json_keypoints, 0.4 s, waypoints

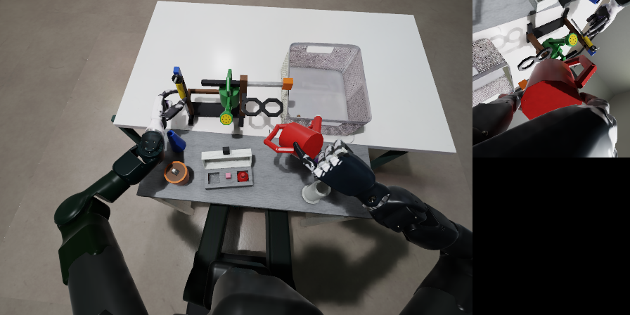R 383 -72 288, 72 56 -41, -26 76 59, 69, tips -15 66 176, -16 149 183, -23 96 122, -42 99 120, -60 102 115. L 590 303 150, 73 -68 -7, 67 73 -7, 34, tips -4 95 169, -6 148 180, 4 105 117, 24 109 118, 42 111 116. Camera 171 60 717, 36 6 -93, 13 -99 -1
{"right": {"points": [296.5, -139.5, 336.5, 394.7, -106.2, 261.5, 371.5, -38.4, 313.8], "thumb": [-14.8, 66.0, 175.5], "index": [-16.0, 149.5, 183.2], "middle": [-23.2, 95.9, 121.9], "ring": [-42.4, 99.3, 119.7], "little": [-60.4, 101.7, 115.0]}, "left": {"points": [502.1, 384.3, 158.4, 608.0, 322.7, 148.1, 571.6, 283.1, 151.7], "thumb": [-4.2, 95.4, 169.1], "index": [-6.1, 147.7, 179.5], "middle": [4.4, 104.6, 116.5], "ring": [24.0, 109.0, 117.6], "little": [42.0, 111.2, 116.1]}}

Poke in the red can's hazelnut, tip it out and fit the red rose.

{"right": {"points": [295.4, -139.5, 335.6, 388.1, -88.7, 274.6, 376.5, -55.5, 300.2], "index": [-16.0, 149.4, 183.2]}, "left": {"points": [508.5, 380.2, 158.9, 602.4, 305.4, 149.4, 588.7, 290.8, 150.4], "thumb": [-4.4, 102.0, 167.2], "index": [-5.8, 141.8, 178.2]}}
